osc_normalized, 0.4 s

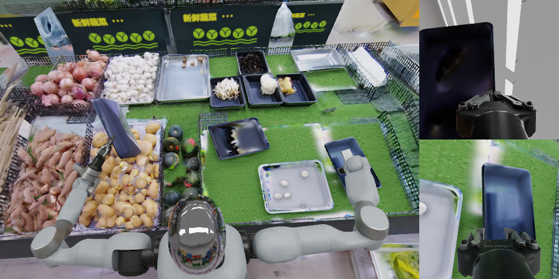R 422 -807 94, 34 -35 -87, 9 -91 40, 43. L 565 412 349, 71 -56 44, -56 -7 82, 3. Camera -128 -30 1363, 53 -2 -85, -6 -100 -1

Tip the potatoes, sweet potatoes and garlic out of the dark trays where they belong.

[0.000, 0.000, 0.000, 0.000, 0.000, 0.000, 0.14, -0.006, 0.080, 0.013, -0.107, -0.031, 0.035, 1.00]
